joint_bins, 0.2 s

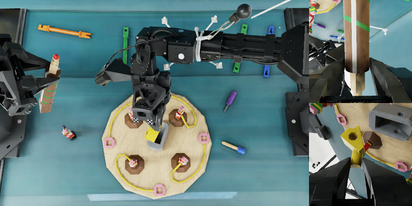R joints -11 31 -19 36 92 1, -28 2 146, -61 -10 -79, 77 -31 -56, 14. L joints -6 -47 44 26 59 140, 54 223 258, 33 -59 -74, 89 45 3, 29. Camera -160 12 775, 28 -1 -96, 0 -100 1

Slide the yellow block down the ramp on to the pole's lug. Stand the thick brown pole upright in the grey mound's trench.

120 141 117 131 148 128 0 107 132 125 137 123 120 67
